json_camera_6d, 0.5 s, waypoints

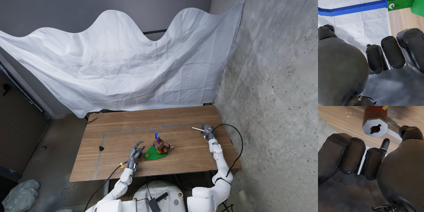R 438 243 1478, 8 29 95, -32 91 -25, 24, tips -69 -148 219, -67 -180 220, -31 -144 124, -10 -148 121, 4 -149 111. L -131 342 1257, 85 -53 6, -21 -24 95, 76, tips -63 119 229, -62 209 230, -23 143 133, -4 147 129, 11 154 118. Camera 1311, -3 -66 -75
{"right": {"position": [0.438, 0.243, 1.478], "rotation": [0.944, 0.287, -0.166, -0.321, 0.914, -0.248], "gripper": 0.024, "thumb": [-0.069, -0.148, 0.219], "index": [-0.067, -0.180, 0.220], "middle": [-0.031, -0.144, 0.124], "ring": [-0.010, -0.148, 0.121], "little": [0.004, -0.149, 0.111]}, "left": {"position": [-0.131, 0.342, 1.257], "rotation": [0.488, 0.815, 0.314, -0.213, -0.238, 0.948], "gripper": 0.076, "thumb": [-0.063, 0.119, 0.229], "index": [-0.062, 0.209, 0.230], "middle": [-0.023, 0.143, 0.133], "ring": [-0.004, 0.147, 0.129], "little": [0.011, 0.154, 0.118]}}

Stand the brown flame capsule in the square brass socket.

{"right": {"position": [0.439, 0.246, 1.492], "rotation": [0.943, 0.288, -0.166, -0.323, 0.913, -0.249], "gripper": 0.016, "thumb": [-0.066, -0.152, 0.218], "index": [-0.066, -0.177, 0.219], "middle": [-0.031, -0.144, 0.124], "ring": [-0.010, -0.148, 0.122], "little": [0.004, -0.150, 0.111]}, "left": {"position": [-0.131, 0.342, 1.257], "rotation": [0.488, 0.814, 0.315, -0.214, -0.239, 0.947], "gripper": 0.078, "thumb": [-0.063, 0.120, 0.229], "index": [-0.062, 0.209, 0.230], "middle": [-0.023, 0.143, 0.133], "ring": [-0.004, 0.147, 0.129], "little": [0.011, 0.155, 0.117]}}
